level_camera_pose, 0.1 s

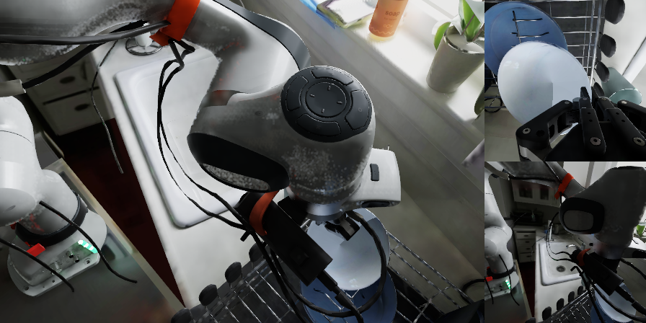R 130 514 248, 19 96 18, -65 -2 76, 7. Camera 932, 0 82 58, 100 0 0
R533628312519596518435498576007

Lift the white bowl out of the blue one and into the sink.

R533629312518597518435498576000
